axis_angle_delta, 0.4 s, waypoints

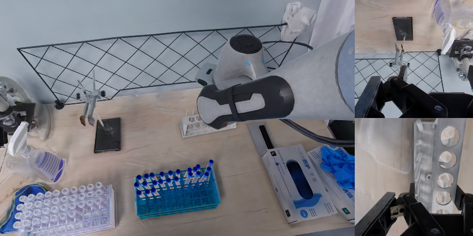R 555 -138 91, 15 3 -99, -98 -8 -15, 56. L 351 357 402, 50 0 -86, 0 100 0, 88. Camera 135 48 735, 54 -7 -84, -13 -99 0

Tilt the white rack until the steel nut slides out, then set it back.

right position: -4.7 -0.8 0.3; rotation: 0.01 -1.00 -0.07 10.9; gripper: 1.5
